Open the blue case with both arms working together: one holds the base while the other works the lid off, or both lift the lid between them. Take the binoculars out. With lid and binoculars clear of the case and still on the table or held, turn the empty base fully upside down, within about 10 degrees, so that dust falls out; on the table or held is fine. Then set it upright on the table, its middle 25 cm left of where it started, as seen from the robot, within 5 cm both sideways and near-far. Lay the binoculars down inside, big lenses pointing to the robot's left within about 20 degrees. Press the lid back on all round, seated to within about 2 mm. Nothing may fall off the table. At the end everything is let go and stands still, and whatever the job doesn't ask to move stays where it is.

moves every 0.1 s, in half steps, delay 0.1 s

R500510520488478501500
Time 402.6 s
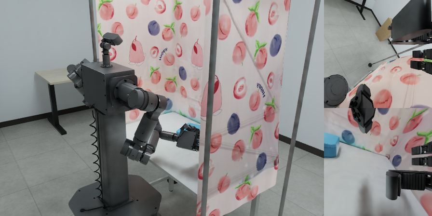C520 R559678606576534556452471583124e473680566 L401627779524596515577472557129e373660764

R497522543472456505500
R495526547468450506500
R497526547470448506500
R497526547468448506500e525492419
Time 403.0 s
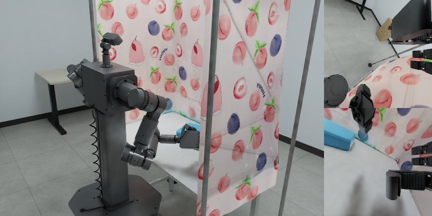C520 R560681614557545569430483569124e476680553 L401627779524596515577472557129e373660764

R495526547468450506500e528488426
R495526547470450504500
R497528547470450504500
R497528547468450506500
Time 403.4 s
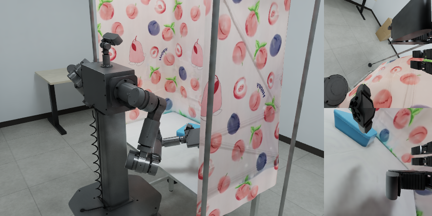C520 R559686625527563573409492540124e486677537 L401627779524596515577472557129e373660764

R497526547468448506500
R497526545468448506500
R497526545468450504500e601448468
R499526544470450504500e607440481
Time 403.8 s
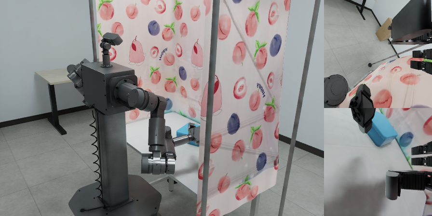C520 R558691636498578562400493505124e505668527 L401627779524596515577472557129e373660764

R499528544470450504500
R503516522482472500500
R502510502492494501500
R502508496
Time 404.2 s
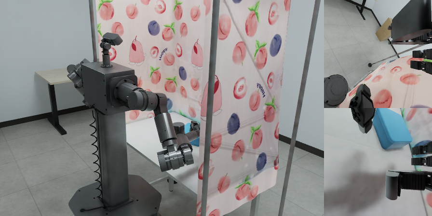C520 R559693643482586547403491479124e522658525 L401627779524596515577472557129e373660764

R500508496
R500508496
R500508496
R500504498
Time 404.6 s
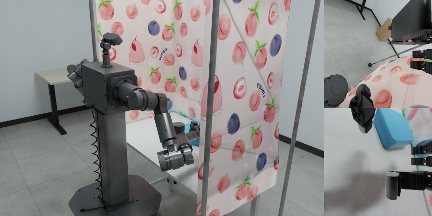C520 R559693643481586547403490479124e522659525 L401627779524596515577472557129e373660764

hold
Re475514495
Re449530494
Re439534497
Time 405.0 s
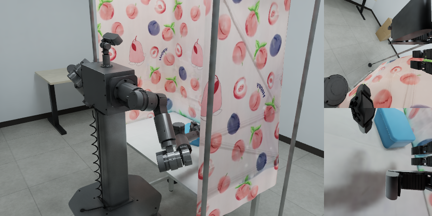C520 R559694642482587545403491479124e519660525 L401627779524596515577472557129e373660764

Re434536502
Re426536505
R502500496e417538510
R504500496e411538515
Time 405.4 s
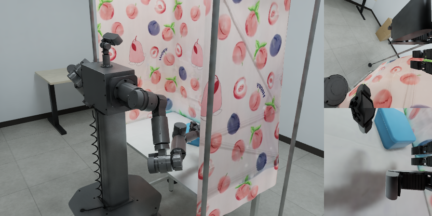C520 R558694643481587545403490479124e509666526 L401627779524596515577472557129e373660764

R503500494e408538523
R503498494e409534527
R503498494e413530532
R504496496
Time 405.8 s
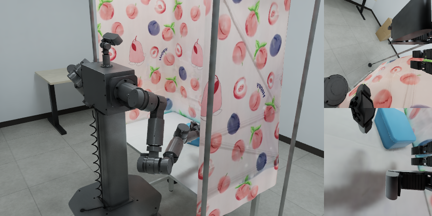C520 R558694643481587545403490479124e498671529 L401627779524596515577472557129e373660764

R504494496
R505496495
R504498498
hold
